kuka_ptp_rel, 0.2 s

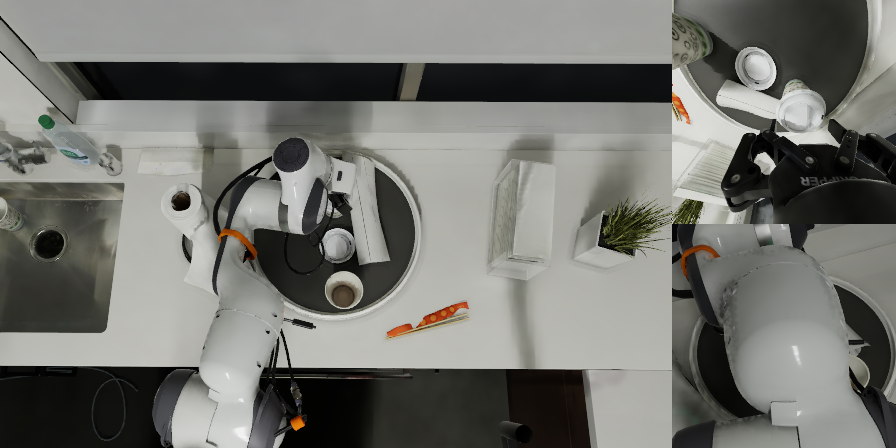R joints -10 48 0 -61 -13 121 46, 804 -177 157, 17 -21 -96, 77 63 0, 88. Camera 359 -236 1389, 28 4 -96, 12 -99 0

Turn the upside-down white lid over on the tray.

PTP_REL {A1 0.05, A2 -0.58, A3 0.00, A4 0.08, A5 0.03, A6 -0.67, A7 -0.06}
